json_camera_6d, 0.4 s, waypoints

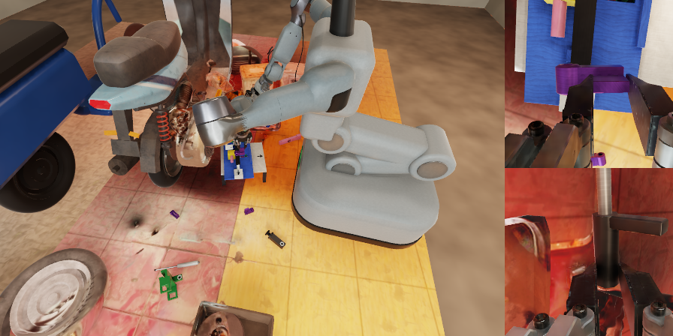R -63 -375 1553, -62 49 61, -79 -42 -45, 15. L -51 -94 1223, -4 45 89, 98 -16 13, 22. Camera 1126, 0 -65 -76
{"right": {"position": [-0.063, -0.375, 1.553], "rotation": [-0.040, 0.762, -0.647, -0.785, -0.424, -0.451], "gripper": 0.015}, "left": {"position": [-0.051, -0.094, 1.223], "rotation": [-0.203, -0.877, 0.436, 0.978, -0.163, 0.127], "gripper": 0.022}}

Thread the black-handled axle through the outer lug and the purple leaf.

{"right": {"position": [-0.123, -0.336, 1.506], "rotation": [0.047, 0.763, -0.644, -0.701, -0.434, -0.566], "gripper": 0.000}, "left": {"position": [-0.081, -0.185, 1.286], "rotation": [-0.149, -0.887, 0.437, 0.988, -0.115, 0.104], "gripper": 0.000}}
